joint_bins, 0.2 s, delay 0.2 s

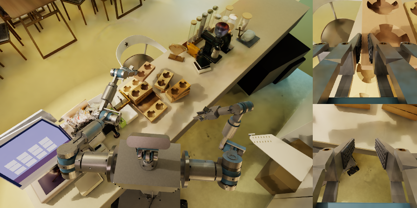R joints 137 -69 -77 -105 53 136 -35, 418 -299 229, 27 42 -87, 83 -55 -1, 38. L joints -144 -106 94 -44 -4 56 19, 833 180 156, 63 -32 -71, -49 -87 -4, 11. Camera -162 -34 1406, 48 2 -87, 7 -100 2

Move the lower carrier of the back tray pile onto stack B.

128 128 128 128 128 128 128 110 131 127 164 133 126 115 91 19
